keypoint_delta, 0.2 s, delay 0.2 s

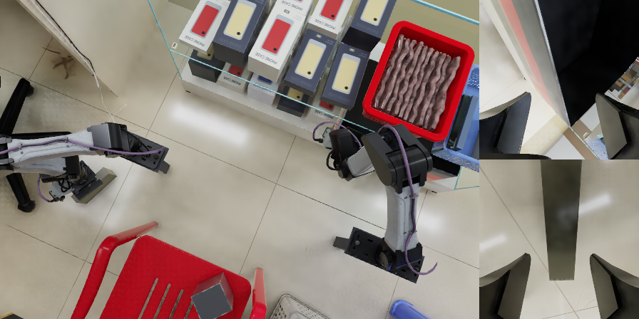R -578 1292 142, -23 95 -22, -69 0 72, 68. L 436 1115 235, 49 70 51, 28 -69 67, 75. Camera 975, 0 99 17, 100 0 0

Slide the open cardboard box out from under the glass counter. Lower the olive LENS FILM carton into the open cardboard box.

R499500499497500502502501495 L501500502500503496504497502
